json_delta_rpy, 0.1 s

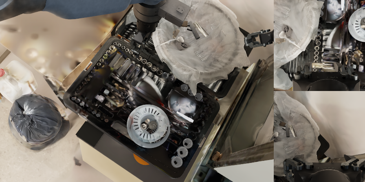R 674 -265 231, 54 -8 -84, 43 -83 36, 103. L 572 47 117, 2 -8 -100, -98 20 -3, 59. Camera 143 51 870, 36 -4 -93, 29 -95 15

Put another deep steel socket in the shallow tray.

{"left": {"position": {"x": -5.7, "y": 5.2, "z": -15.0}, "rotation": {"roll": 1.0, "pitch": 0.2, "yaw": -0.6}, "grip": 0.44}}
